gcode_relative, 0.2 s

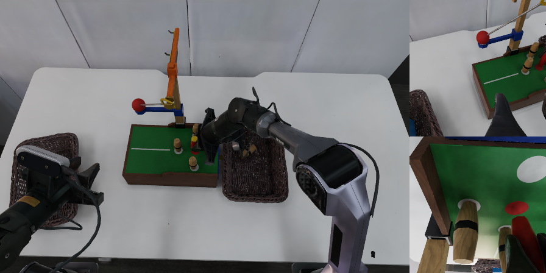R 365 1 131, 5 53 -85, -100 2 -5, 21. L 219 231 320, 80 -27 -53, -33 -94 -1, 37. Camera -20 -15 884, 48 -1 -88, -1 -100 1

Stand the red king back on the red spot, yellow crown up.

T1 G91 G1 X0.3 Y0.2 Z-2.2 A0.0 B0.0 C0.0 S0.0
T2 G91 G1 X0.0 Y0.0 Z0.0 A0.0 B0.0 C0.0 S37.9
